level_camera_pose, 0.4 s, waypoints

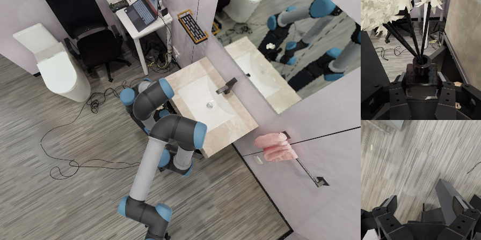R -116 1044 -292, 0 100 -1, -81 1 58, 85. L -156 1418 531, -35 56 75, 91 0 42, 44. Camera 1848, 0 96 30, 100 0 0
R471761177500600499419501558085 L461854383465556575591500542044

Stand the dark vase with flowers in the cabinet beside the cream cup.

R471761177500600500419500558085 L469906384472556578594500535024
